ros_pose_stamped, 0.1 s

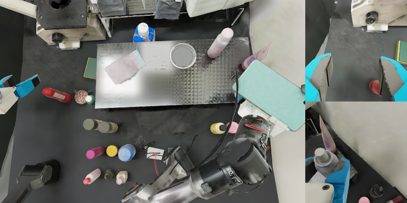R 216 -513 295, 53 -54 -66, -71 -70 0, 43. L 358 271 178, 71 0 -71, -1 -100 0, 79. Camera 120 -193 855, 15 0 -99, -10 -100 -1
right_pose: {position: {x: 0.2162, y: -0.5127, z: 0.2948}, orientation: {x: 0.840, y: -0.353, z: 0.381, w: 0.159}}
right_gripper: {position: 0.0430}
left_pose: {position: {x: 0.3578, y: 0.2712, z: 0.1780}, orientation: {x: 0.923, y: -0.006, z: 0.384, w: 0.000}}
left_gripper: {position: 0.0795}

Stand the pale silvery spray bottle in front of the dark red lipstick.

right_pose: {position: {x: 0.1311, y: -0.5409, z: 0.2687}, orientation: {x: 0.786, y: -0.467, z: 0.342, w: 0.217}}
right_gripper: {position: 0.0321}
left_gripper: {position: 0.0797}
